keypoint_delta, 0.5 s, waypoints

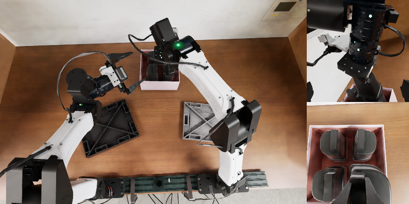R 54 572 436, 2 82 57, 100 -2 -1, 12. L -61 481 321, 86 -4 51, 48 41 -78, 94. Camera 794, -1 93 37, 100 1 0

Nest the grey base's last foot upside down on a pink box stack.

R512507502506499499482501499 L500501501501502496498498503
